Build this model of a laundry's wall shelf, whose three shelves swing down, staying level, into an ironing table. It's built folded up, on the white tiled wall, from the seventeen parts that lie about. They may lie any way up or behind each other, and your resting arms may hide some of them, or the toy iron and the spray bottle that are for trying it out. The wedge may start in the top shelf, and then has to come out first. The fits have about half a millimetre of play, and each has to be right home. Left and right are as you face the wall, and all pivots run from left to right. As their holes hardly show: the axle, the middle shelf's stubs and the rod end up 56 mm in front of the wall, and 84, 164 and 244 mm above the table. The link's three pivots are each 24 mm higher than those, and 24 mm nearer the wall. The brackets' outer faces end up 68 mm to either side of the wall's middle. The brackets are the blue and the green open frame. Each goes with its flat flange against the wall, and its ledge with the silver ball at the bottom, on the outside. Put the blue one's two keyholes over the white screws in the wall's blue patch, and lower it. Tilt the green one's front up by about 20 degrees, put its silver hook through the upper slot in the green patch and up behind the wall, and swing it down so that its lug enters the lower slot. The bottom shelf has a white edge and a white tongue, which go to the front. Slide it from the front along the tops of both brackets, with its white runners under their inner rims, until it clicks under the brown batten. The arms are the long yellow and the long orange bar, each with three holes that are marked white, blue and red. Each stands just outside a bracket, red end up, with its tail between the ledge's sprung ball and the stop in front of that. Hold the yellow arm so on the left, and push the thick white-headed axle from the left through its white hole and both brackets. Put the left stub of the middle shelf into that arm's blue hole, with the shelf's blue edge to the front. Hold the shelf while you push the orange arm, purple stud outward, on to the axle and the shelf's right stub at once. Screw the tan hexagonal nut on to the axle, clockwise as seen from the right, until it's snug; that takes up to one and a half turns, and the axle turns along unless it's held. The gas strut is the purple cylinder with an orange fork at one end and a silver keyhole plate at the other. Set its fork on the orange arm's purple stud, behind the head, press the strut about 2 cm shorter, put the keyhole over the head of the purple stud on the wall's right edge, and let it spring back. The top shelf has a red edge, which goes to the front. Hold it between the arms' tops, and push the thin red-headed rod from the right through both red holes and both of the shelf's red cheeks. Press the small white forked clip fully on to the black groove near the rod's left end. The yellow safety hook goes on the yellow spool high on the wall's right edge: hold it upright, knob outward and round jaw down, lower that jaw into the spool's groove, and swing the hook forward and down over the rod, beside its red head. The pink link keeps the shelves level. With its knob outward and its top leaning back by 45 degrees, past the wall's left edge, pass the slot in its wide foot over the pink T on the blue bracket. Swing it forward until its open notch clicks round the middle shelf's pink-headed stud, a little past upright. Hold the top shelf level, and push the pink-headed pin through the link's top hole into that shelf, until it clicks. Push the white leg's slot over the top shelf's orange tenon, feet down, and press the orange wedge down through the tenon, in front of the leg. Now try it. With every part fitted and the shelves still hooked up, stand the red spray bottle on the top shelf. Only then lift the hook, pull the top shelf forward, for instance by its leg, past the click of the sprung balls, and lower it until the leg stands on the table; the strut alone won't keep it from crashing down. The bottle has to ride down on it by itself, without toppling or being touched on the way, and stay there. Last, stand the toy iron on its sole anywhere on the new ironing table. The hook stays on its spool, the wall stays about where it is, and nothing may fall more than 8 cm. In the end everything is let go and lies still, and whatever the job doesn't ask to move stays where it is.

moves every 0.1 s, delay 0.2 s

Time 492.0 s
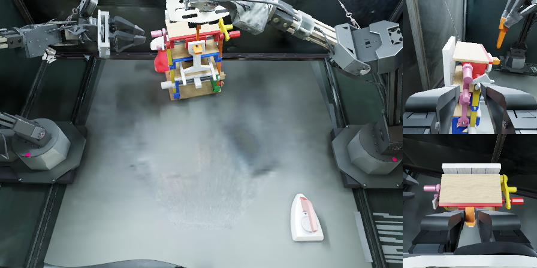C557 R499616406485576563402499478011 L463635417598515516483506598026

L501499502
hold
hold
hold
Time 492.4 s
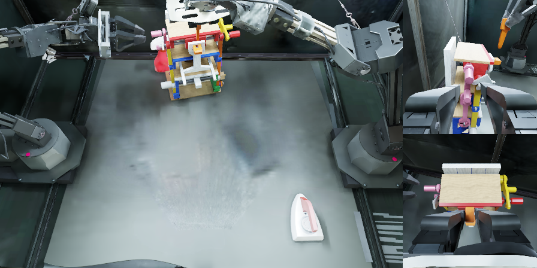C557 R499616406485576563402499478011 L464635418598515516483506598026

hold
R500502501 L500501500500500500474
R499506501500501499490 L500501500500500500474
R500507502 L500500500500500500487
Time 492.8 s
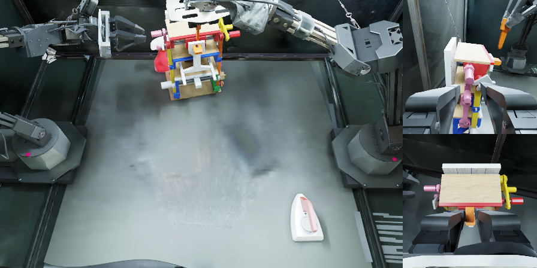C557 R499616406485576563402499478011 L464635418598515516483506598020

R500510502501502499490
R500512503
R500508502
R501504501
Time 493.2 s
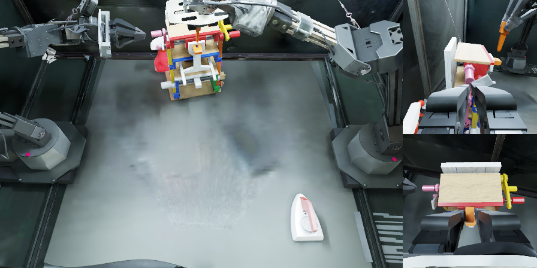C557 R499618406486576564402499480011 L464635418598514516483506598000

R501501501
hold
hold
hold
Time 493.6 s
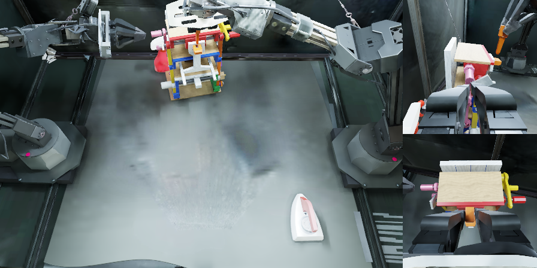C557 R498619407486575564402499480011 L464635418598515516483506598000

R501502502
R500503502
R500505503500501499490
R499505503
R499506503
R498508502
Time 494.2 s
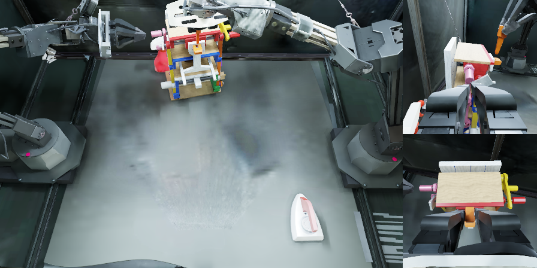C557 R499620407486575564402499480011 L464635418598515516483506598000

R498509502
R498509502
R499509503
R499509503
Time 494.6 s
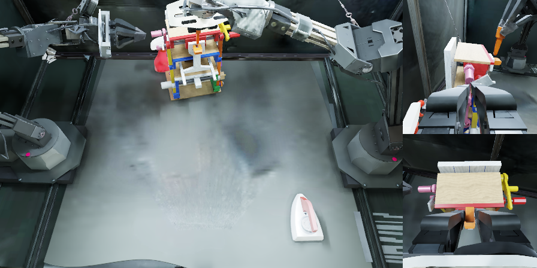C557 R499621408487575564402499481011 L464635418598515516483506598000

R499508502
R499507500
R499506500
R500505500
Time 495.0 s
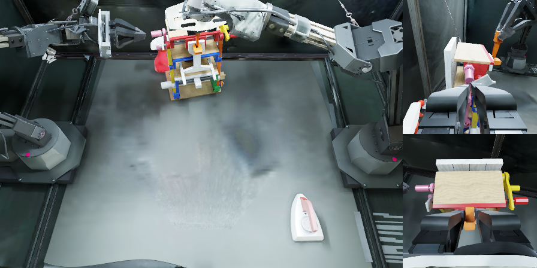C557 R498623409487575564402500481011 L464635418598515516483506598000

R500505500
R500505500
R500506500
R500506500
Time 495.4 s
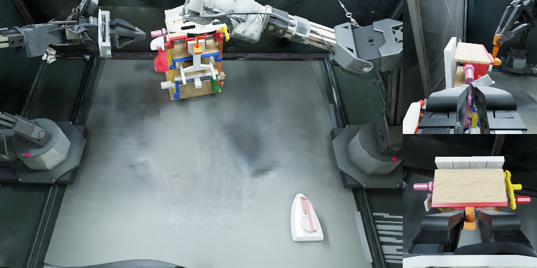C557 R498625409487575564402500481011 L464635418598515516483506598000

R501505500
R500505500
R500503500
R500503500
